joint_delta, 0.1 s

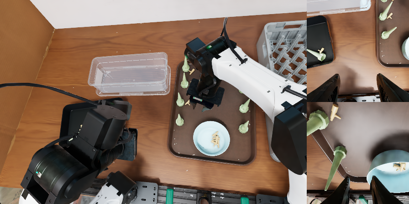R joints 38 121 101 -74 -18 53, 283 22 110, -24 21 -95, -30 -94 -14, 24. L joints -29 45 64 -83 -12 -23, 150 205 249, 50 -3 -87, -6 -100 0, 43. Camera 40 24 754, 37 22 -91, 10 -98 -19

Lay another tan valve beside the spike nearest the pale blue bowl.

R566401405531626317501 L500500500500500500501
